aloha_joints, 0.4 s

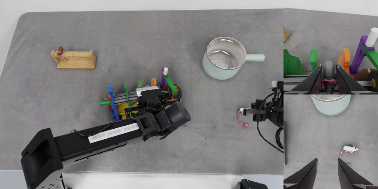R joints -16 55 60 -57 -18 -9, 259 -326 215, 59 11 -80, 2 -99 -12, 27. L joints -63 104 76 -29 -59 -55, 326 6 176, 88 17 -44, 19 -98 1, 17. Camera -1 2 866, 41 4 -91, 2 -100 -3
[-1.102, 1.821, 1.323, -0.509, -1.029, -0.966, 0.19, -0.282, 0.963, 1.048, -0.998, -0.323, -0.157, 0.30]

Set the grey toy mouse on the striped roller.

[-1.093, 1.834, 1.348, -0.562, -0.993, -0.993, 0.36, -0.282, 0.963, 1.048, -0.998, -0.323, -0.157, 0.31]
